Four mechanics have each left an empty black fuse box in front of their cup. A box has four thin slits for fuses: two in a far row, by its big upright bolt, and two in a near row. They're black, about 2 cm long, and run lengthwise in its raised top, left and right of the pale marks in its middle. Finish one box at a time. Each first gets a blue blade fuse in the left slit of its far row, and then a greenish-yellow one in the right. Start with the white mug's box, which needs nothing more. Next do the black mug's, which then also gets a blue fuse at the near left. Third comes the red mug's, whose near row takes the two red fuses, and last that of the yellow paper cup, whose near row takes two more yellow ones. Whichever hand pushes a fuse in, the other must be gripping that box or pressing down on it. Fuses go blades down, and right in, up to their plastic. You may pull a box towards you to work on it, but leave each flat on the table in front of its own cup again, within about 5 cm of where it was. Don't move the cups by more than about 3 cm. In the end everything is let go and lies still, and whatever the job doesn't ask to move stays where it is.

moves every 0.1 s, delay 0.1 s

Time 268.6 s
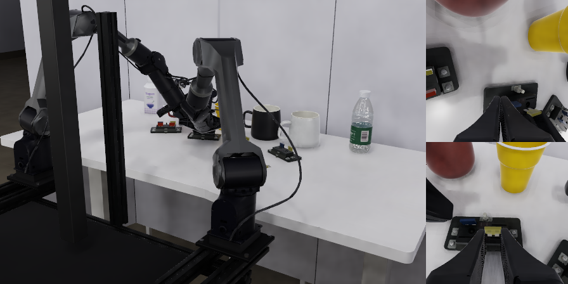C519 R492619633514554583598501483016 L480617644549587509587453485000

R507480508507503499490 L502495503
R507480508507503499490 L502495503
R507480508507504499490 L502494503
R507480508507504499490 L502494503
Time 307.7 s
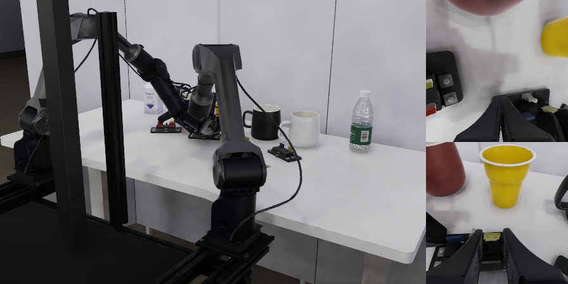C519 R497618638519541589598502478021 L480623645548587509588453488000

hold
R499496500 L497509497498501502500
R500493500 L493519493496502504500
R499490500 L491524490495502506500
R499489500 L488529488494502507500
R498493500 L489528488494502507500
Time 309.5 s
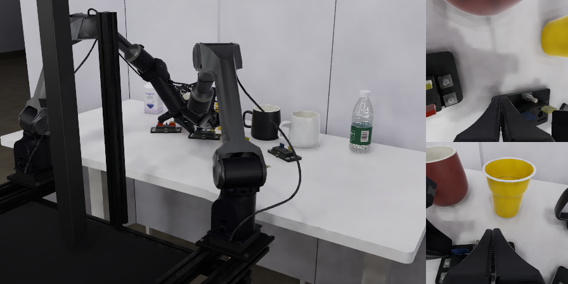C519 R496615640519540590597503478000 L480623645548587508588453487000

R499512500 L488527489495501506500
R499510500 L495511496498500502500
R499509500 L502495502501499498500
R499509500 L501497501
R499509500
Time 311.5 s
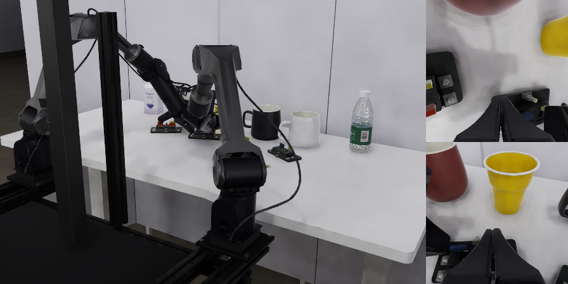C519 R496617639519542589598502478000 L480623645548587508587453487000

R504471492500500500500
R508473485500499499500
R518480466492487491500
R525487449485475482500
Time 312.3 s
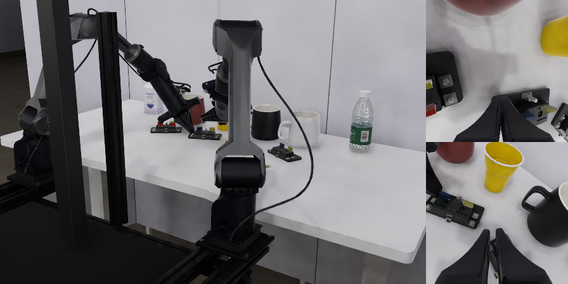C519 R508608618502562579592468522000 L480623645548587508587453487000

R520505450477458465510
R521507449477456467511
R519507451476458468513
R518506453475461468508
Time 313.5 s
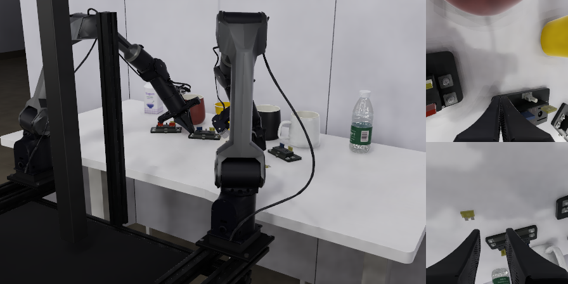C519 R528615579541589518473493596027 L480623645548587508587453487000

R509509482494500495500
R505511489497500499500
R504512493
R503512496
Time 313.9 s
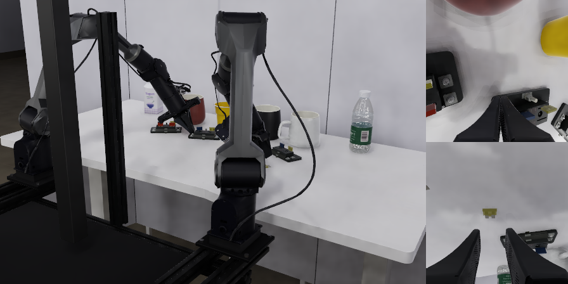C519 R530618575544589514472499596027 L480623645548587508587453487000

R502509497
R501505496
R501503495
R501502494
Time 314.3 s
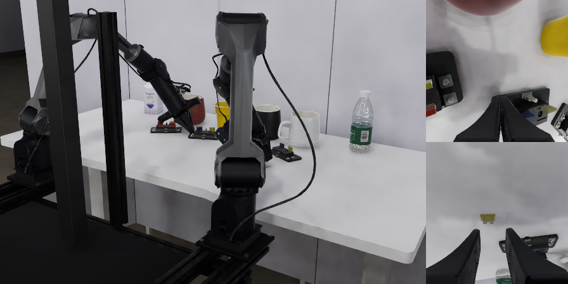C519 R530619576544589515472498596027 L480623645548587508587453487000

R501502495
R501502495
R501502495
R501502495
R501502495
R501502495
R501502496
R500501497
hold
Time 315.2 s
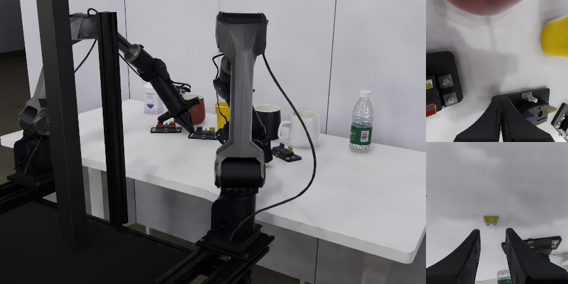C519 R530620575544589514472499596027 L480623645548587508587453487000

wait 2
R501504499
R502508499499501500500
R501511499
R501511499
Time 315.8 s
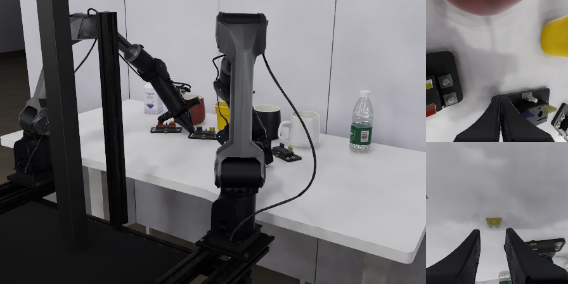C519 R531622575544589512473500596027 L480623645548587508587453487000

R500510499499500501500
R499510498498500501500
R500505499
R500501501500500500500
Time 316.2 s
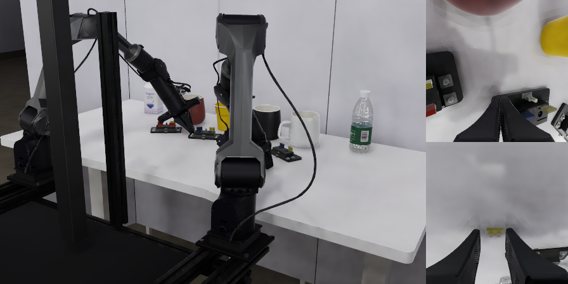C519 R531624574544589512473501596027 L480623645548587508587453487000

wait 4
R500502499500500500493
R500503498499500500493
R500502498499500500476
R499502498499500501479
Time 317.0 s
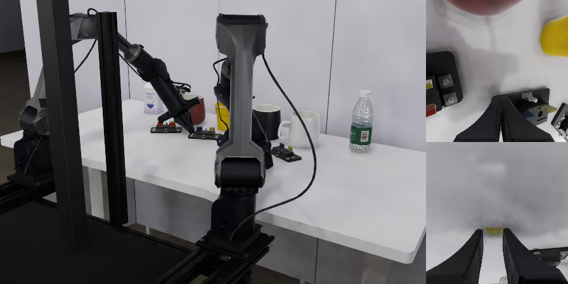C519 R531624574544589512473501596016 L480623645548587508587453487000

R499501499500500501484
R499501499500500501484
R499492499500500500484
R500482499
R496479504502500501490
R492476510505499502490
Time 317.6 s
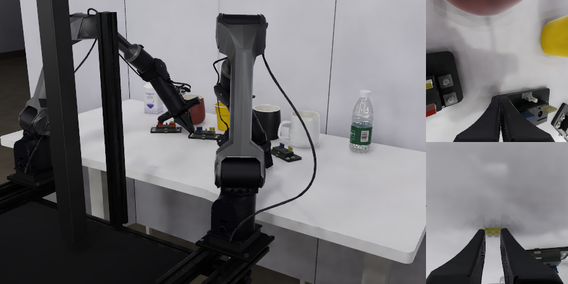C519 R531622574544589511473501596016 L480623645548587508587453487000

R482473521513504513490
R473471529519509523490
R469472533523514532490
R470474534524517535490
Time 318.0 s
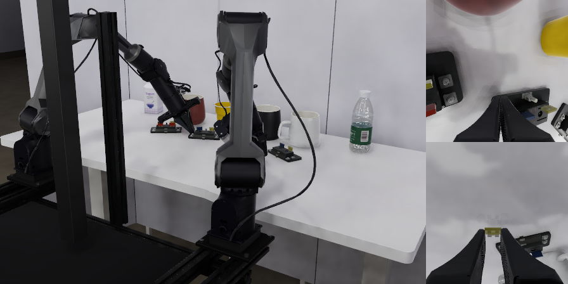C519 R525616580529594521483484597016 L480623645548587508587453487000

R473477532524518535490
R474478531523519534490
R475479530523520532490
R477481528522521530490
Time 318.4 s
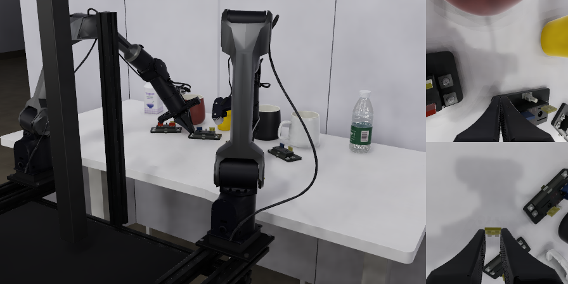C519 R517612589500592540515461591016 L480623645548587508587453487000

R476483529521525528490
R476482531520528527490
R475482533519533526490
R472484534517535525490
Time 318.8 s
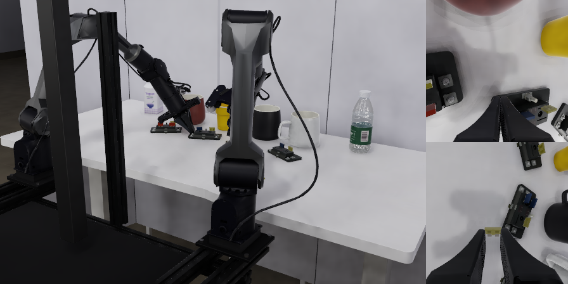C519 R510609598489579560553453571016 L480623645548587508587453487000

R472487534515535525490
R474490534514534527490
R474492534514533529490
R473492535516532531490
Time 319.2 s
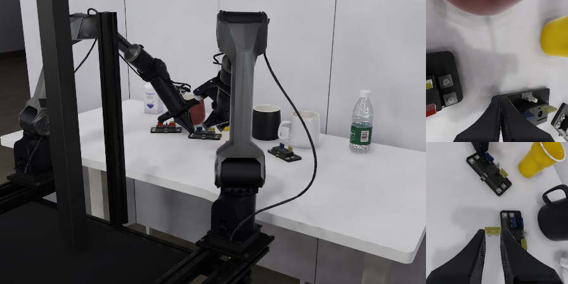C519 R501608608496568573586465538016 L480623645548587508587453487000

R472490538517532529490
R471488540517531526490
R473490539514529520490
R476493536511529517490
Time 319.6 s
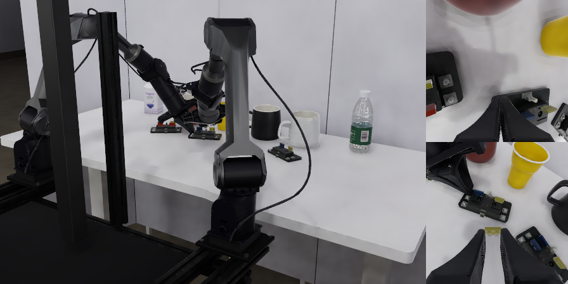C519 R491609620505556583599488502016 L480623645548587508587453487000

R478496532507523513490
R480498529505518509490
R484498522504510506490
R488497516503505503490
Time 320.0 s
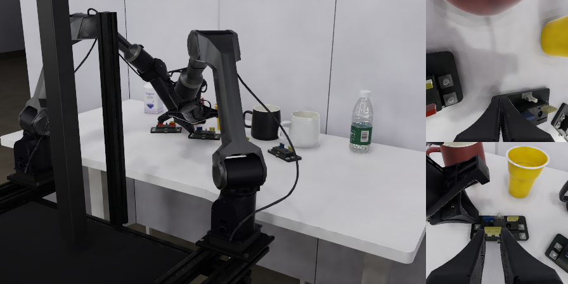C519 R485610630518552583598501479016 L480623645548587508587453487000

R495500511504501500490
R500501509505500499490
R502502507506499498490
R503501506506499498490
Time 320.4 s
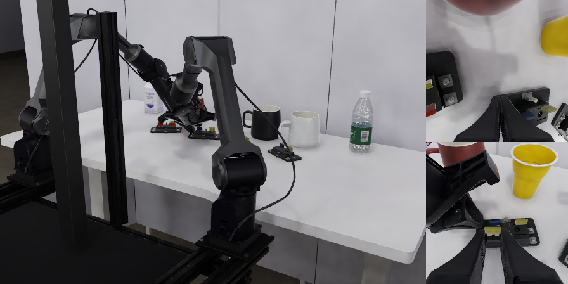C519 R484613632518550585598501479016 L480623645548587508587453487000

R503499504504499499490
R503497502
R502496501
R501495501
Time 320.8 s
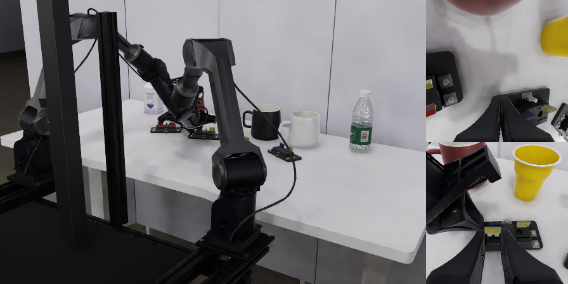C519 R484614633517548586598501480016 L480623645548587508587453488000

R501495501
R501495501
R501495501
R501495501
R501496501
R501496501
R501496501
R501496501
R500496501
R500496501
R502503502501500499490
R504511503501499498490
R503512502
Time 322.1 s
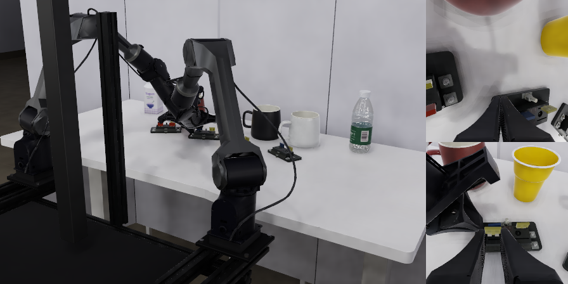C519 R485614634517547587598500480016 L480623645548587508587453488000

R502512501
R501507500
R501504500
R500502500
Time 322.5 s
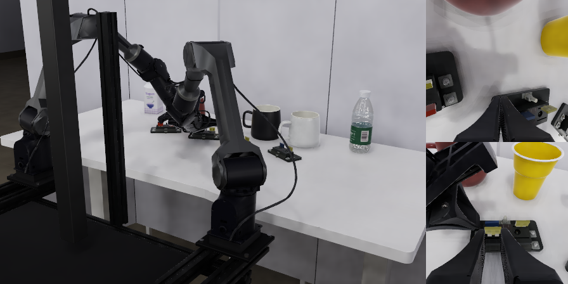C519 R485617634517547587598499481016 L480623645548587508587453488000

R500502499
R500502499
R500502499
R500502499
R500502499
R501502500
R501502500
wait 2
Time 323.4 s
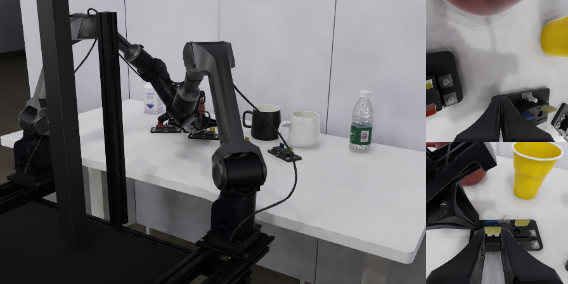C519 R485617634518547587598499481016 L480623645548587508587453488000

hold
R499503500 L496510496498501503500
R499506499500500501490 L492519492496501505500
R499506500 L490524491495502506500
R499504500 L488529489495502507500
R499503501501500500490 L489528489495502507500
R500502502 L490526490495502507500
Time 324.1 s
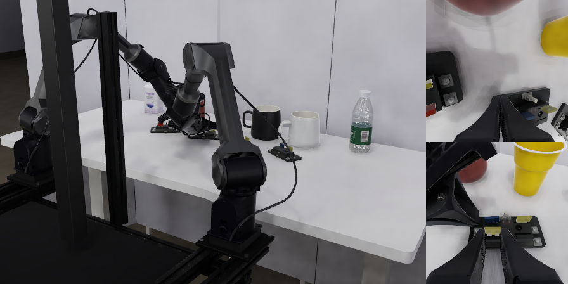C519 R485619634517547587598500480016 L480623645548587508587453488000

R500503502 L490525491495502506500
R500504501 L490525491495502506500
R499506500 L490525490495502506500
R499507500 L491525490495502506500
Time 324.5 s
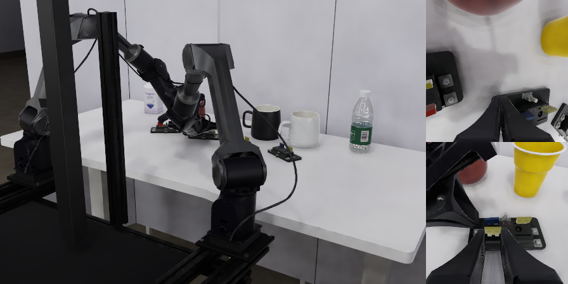C519 R485620634518546587598500480016 L480623645548587508587453488000

R499505500 L490525490495502506500
R499503500 L490525490495502506500
R499503500 L497509497498501502500
R499504500 L504494503501500498500
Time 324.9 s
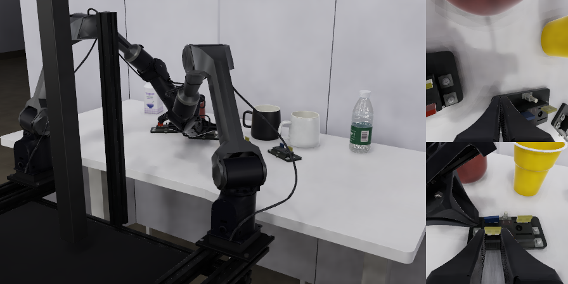C519 R486620634518545587598500480016 L480623645548587508587453488000

R499504500 L503496502
R499503500
R499503500
R499504500
R500504500
R499504500
R499503500
R499503500
R499504500
R499503500
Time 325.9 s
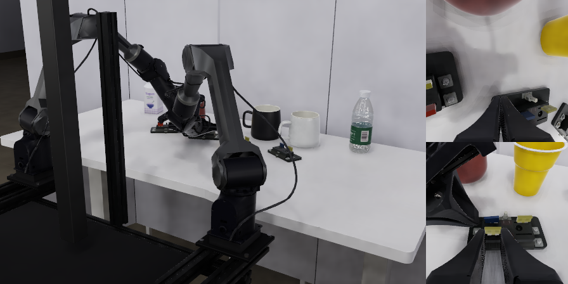C519 R486620634518545587598500480016 L480623645548587508587453487000

R499503500
R499504500
R499504500
R499503500499500500514 L496509497498500503500
R499503500499500500507 L492519493497501505500
R499503499499499500505 L490524491496501506500
R499501499 L488529488495501507500
R499494497 L489528489495501507500
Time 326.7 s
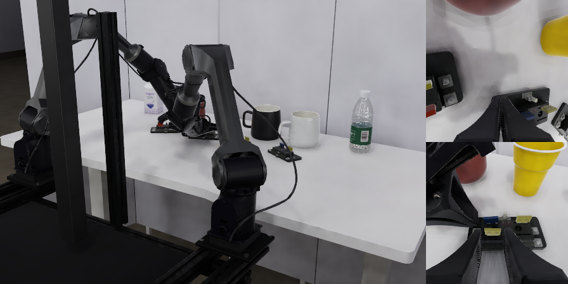C519 R486620634518545588598500480023 L480623645548587508587453487000

R498486496 L489527489495501507500
R498477494 L495511496498500503500
R497469493 L502495502501499499500
R500472487499500502500 L501497502
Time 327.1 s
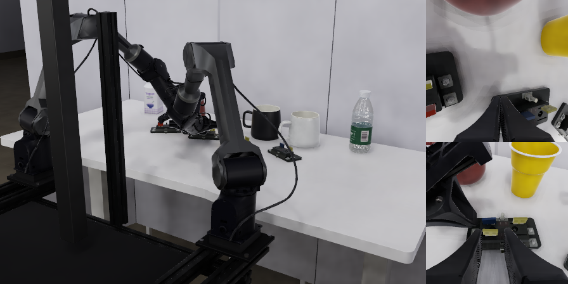C519 R487615633519546587598499480023 L480623645548587508587453487000

R503479481499500503500
R514486462496503517500
R523488446493506532500
R526491441491512545500
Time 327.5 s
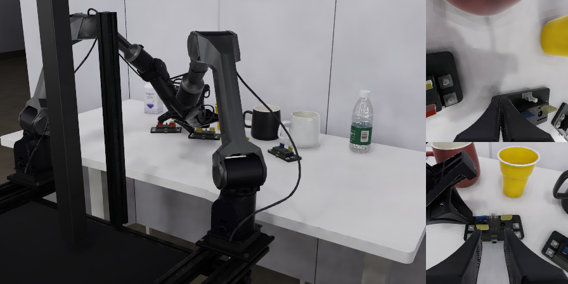C519 R491611622515552584597511476023 L480623645548587508587453487000

R527493444490517550500
R522497449489521550500
R520499450487524549500
R519501452486526547500
